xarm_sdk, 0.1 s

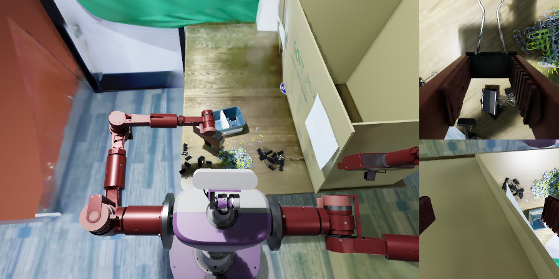R 186 -472 443, 31 5 -95, -2 100 5, 92. L 474 39 83, 7 -3 -100, -58 -82 -2, 31. Camera -181 38 1262, 50 0 -87, 0 -100 0
right.set_servo_cartesian([185.8, -472.3, 442.6, 177.1, 18.3, -179.6])
right.set_gripper_position(850)
left.set_servo_cartesian([473.7, 38.7, 82.7, -179.1, -4.4, -35.4])
left.set_gripper_position(285)

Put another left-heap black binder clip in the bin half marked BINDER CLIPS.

left.set_servo_cartesian([497.3, 16.5, 119.7, -178.7, -8.8, -26.9])
left.set_gripper_position(158)
